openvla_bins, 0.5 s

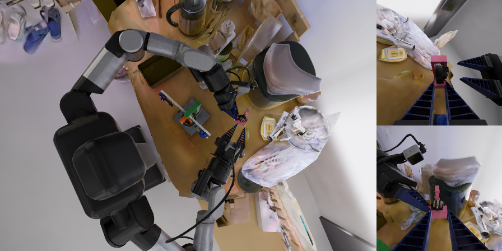R 206 9 995, 46 -85 24, 88 47 -4, 32. L 202 -35 1029, 55 74 39, -39 64 -67, 19. Camera 1347, 1 -6 -100

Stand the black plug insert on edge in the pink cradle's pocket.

126 132 126 128 128 128 79 110 101 156 136 126 129 0
